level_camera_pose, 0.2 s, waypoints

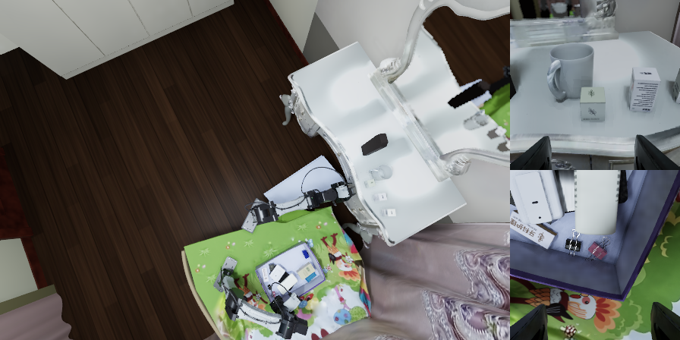R 135 1372 -453, 1 100 7, 69 5 -72, 69. L 503 1278 131, 95 16 26, 27 0 -96, 55. Camera 1585, 0 98 18, 100 0 0
R534843137501600507569505428069 L626819283595516526527500404055

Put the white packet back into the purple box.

R533840136504600506569502427069 L626819283595517526527500404055
